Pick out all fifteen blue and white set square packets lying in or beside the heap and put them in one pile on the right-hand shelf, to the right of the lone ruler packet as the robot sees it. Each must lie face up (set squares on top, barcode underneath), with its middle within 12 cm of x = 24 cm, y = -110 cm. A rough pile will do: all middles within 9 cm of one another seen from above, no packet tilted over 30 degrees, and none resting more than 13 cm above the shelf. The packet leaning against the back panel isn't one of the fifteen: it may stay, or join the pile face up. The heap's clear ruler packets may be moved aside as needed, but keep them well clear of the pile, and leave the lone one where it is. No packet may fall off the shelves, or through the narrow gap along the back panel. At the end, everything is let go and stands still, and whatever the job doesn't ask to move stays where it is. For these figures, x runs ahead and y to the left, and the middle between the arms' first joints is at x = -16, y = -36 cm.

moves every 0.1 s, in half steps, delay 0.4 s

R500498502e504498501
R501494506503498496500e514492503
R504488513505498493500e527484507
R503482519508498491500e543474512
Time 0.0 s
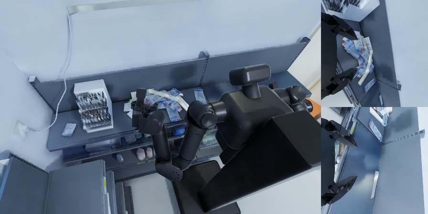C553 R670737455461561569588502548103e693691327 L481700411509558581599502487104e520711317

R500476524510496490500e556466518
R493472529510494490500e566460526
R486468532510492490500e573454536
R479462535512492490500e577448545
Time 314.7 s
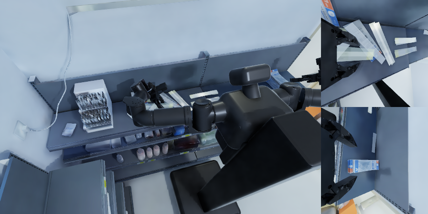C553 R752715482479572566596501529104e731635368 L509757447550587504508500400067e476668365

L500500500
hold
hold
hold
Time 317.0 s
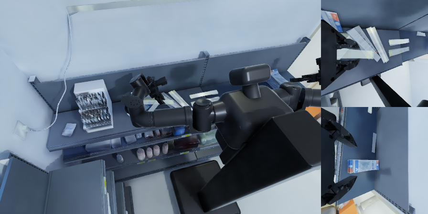C553 R752715482479572566596501529104e731635368 L509740447550586503507500400037e475663361

L500496500
hold
hold
hold
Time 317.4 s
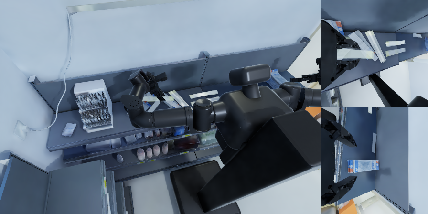C553 R752715482479572566596501529104e731635368 L509734447550586504507501400037e475661361

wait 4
L511500508e501502506
L541500534503496494490e502506523
L585500568508492487490e506514546
L624500590509490483490e512522569
L655500599506488481490e518528589
L682502596503488482490e528530603
L699508581501488486490e541530611
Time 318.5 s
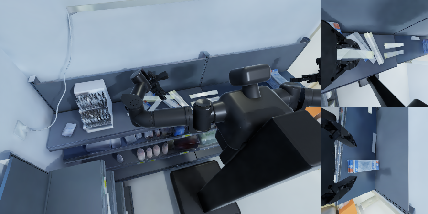C553 R752715482479572566596501529104e731635368 L516734454553584509513503401037e476663365

L709512556496490489490e552528615
L706520527492494497490e563526613
L696524497493500505490e572524609
L678524469492504509490e578520598
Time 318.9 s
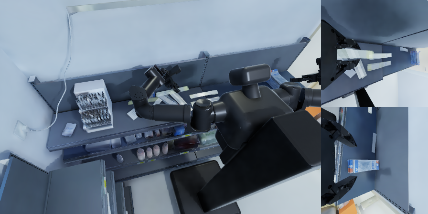C553 R752715482479572566596501529104e731635368 L553735475561577519527502404036e483668385

L653524453494508513490e578514585
L626522446497510518490e576510573
L598516445499512518490e568508559
L571510454500512512490e554506540
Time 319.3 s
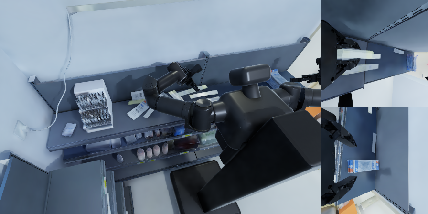C553 R752715482479572566596501529104e731635368 L585740475558579517531498405036e493672403

L543504473501508506490e532502524
L518502489e514500511
L507500497
hold
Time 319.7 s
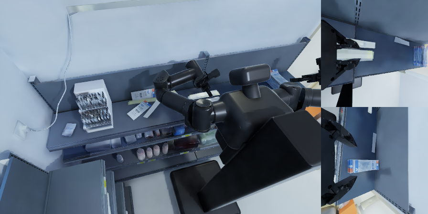C553 R752715482479572566596501529104e731635368 L604744465550586512525499403036e505674414

hold
hold
L502512500
L502524500
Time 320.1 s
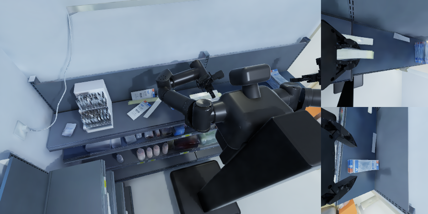C553 R752715482479572566596501529104e731635368 L606744464549587512524500403036e508674416

L502530498
L501530496
L503528496
L500526498
L500524498
L502514498500500500523
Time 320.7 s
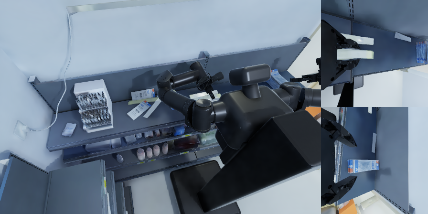C553 R752715482479572566596501529104e731635368 L606748464548587512524500403036e508676416

L502504498500500500523
L502498500500500500519
L500496500500500500508
L502488500
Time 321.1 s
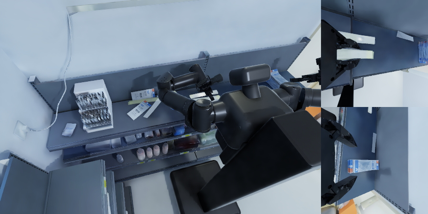C553 R752715482479572566596501529104e731635368 L606752464548587512524500403039e508677415

L502480500
L500464502500500500540
L498450502500500500540
L482434501502500498536
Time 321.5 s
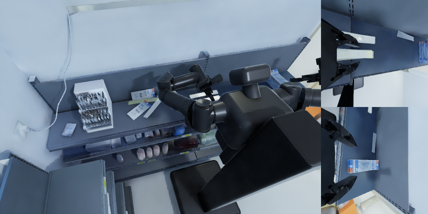C553 R752715482479572566596501529104e731635368 L606751464548587512524500403058e508677416

L464426496502500498518
L448426497502498500507
L448424497
L465454500
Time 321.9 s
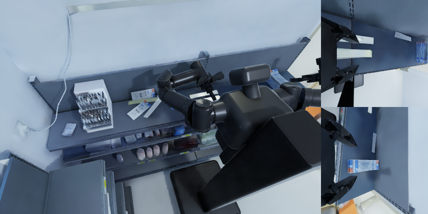C553 R752715482479572566596501529104e731635368 L605742463549587511523499403096e506673415

L487482506
hold
hold
hold
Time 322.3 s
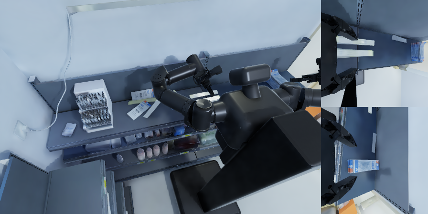C553 R752715482479572566596501529104e731635368 L597729461549586512524500403103e501667413

L489502502e495496495
L462506505501496504500e481490484
L425510513503492507500e462480465
L392512513504490509500e445470445
L364510510504486509500e432464425
L348508499504482509500e430464406
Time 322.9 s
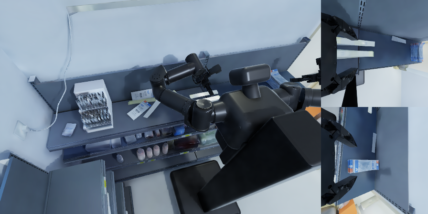C553 R752715482479572566596501529104e731635368 L594730462548587512525500403103e497664410

L340504487503480509500e433464390
L347500472501482504500e441470379
L359496462502482500500e450476371
L377496451502482498500e463486369
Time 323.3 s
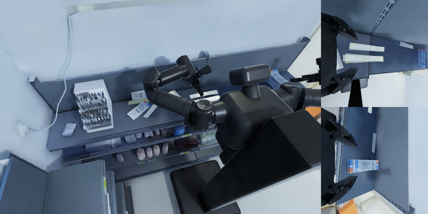C553 R752715482479572566596501529104e731635368 L570732463541589519532505405103e487659397

L400494447503482496500e476496376
L426494450503486492500e486502388
L447496456503488492500e495506406
L466496465501490494500e501508429
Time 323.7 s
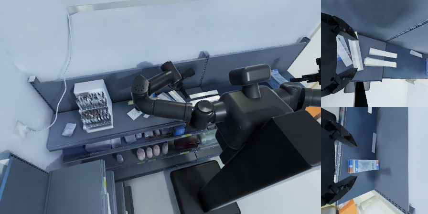C553 R752715482479572566596501529104e731635368 L540732454538589524544506410103e477655371

L484496479501496494500e502506458
L493498493e502502480
L496502497
hold
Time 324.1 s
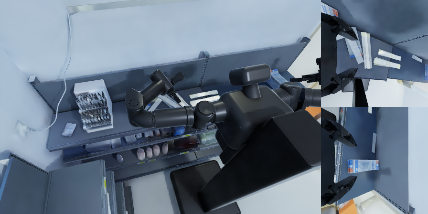C553 R752715482479572566596501529104e731635368 L531731446539588528550505414103e475655356

hold
hold
L486500508502496500500e501500496
L451502524505490497500e500504488
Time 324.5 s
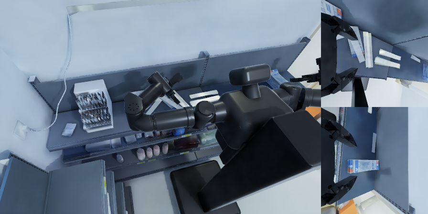C553 R752715482479572566596501529104e731635368 L530731445541587528550504414103e475655352

L399506541505482495500e502508476
L345518537505474495500e504510466
L308530518504472499500e505512460
L286544483502472502500e508514455
L289546453499476506500e508514457
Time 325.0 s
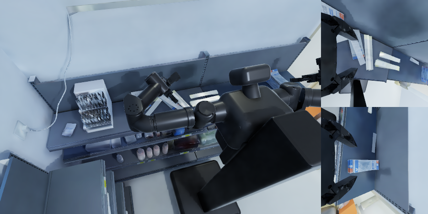C553 R752715482479572566596501529104e731635368 L517731451540585534557506418103e475656348

L313544431497478508500e509512461
L354536429497484506500e508510469
L412526445495490503500e506506481
L462514475498494502500e501502492
